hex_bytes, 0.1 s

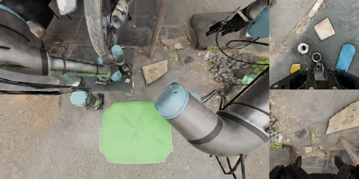R 486 331 470, 2 88 48, -100 2 0, 88. L -130 731 449, 0 100 0, -78 0 -62, 25. Camera 744, -1 95 32, 100 1 0

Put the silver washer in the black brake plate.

8008008008008008000007FC7FE74A800800800FF3
